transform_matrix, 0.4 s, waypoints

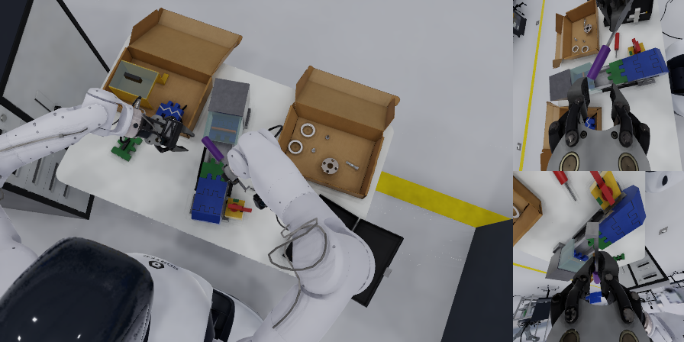R 416 -33 229, -4 23 -97, -85 50 15, 5. L 448 114 252, 19 -79 -58, -95 1 -32, 38. Camera 174 -186 1321, 24 9 -97, 36 -93 1
right matrix: -0.518 -0.854 -0.038 0.416 -0.836 0.497 0.231 -0.033 -0.179 0.152 -0.972 0.229; gripper: 0.005
left matrix: -0.264 -0.946 0.189 0.448 -0.611 0.012 -0.792 0.114 0.747 -0.324 -0.581 0.252; gripper: 0.038

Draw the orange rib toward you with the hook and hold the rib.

right matrix: -0.520 -0.853 -0.039 0.417 -0.836 0.499 0.228 -0.034 -0.175 0.151 -0.973 0.229; gripper: 0.000
left matrix: -0.701 -0.698 0.143 0.456 -0.542 0.393 -0.743 0.089 0.463 -0.598 -0.654 0.250; gripper: 0.039
